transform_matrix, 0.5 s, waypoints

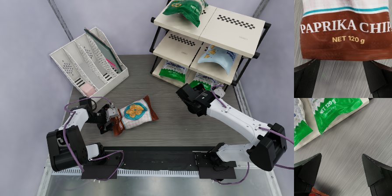R 275 -206 174, 62 -45 -64, -76 -53 -37, 86. L 196 276 39, 22 -60 -77, -94 -35 0, 85. Camera -126 32 914, 49 3 -87, 1 -100 -2
right matrix: 0.173 -0.764 0.622 0.275 -0.721 -0.528 -0.448 -0.206 0.670 -0.371 -0.643 0.174; gripper: 0.086
left matrix: 0.267 -0.938 0.219 0.196 -0.722 -0.345 -0.599 0.276 0.638 0.002 -0.770 0.039; gripper: 0.085

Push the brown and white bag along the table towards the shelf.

right matrix: 0.173 -0.761 0.625 0.275 -0.715 -0.534 -0.452 -0.208 0.677 -0.369 -0.637 0.176
left matrix: 0.272 -0.926 0.261 0.190 -0.653 -0.377 -0.657 0.203 0.707 0.008 -0.707 0.037; gripper: 0.086
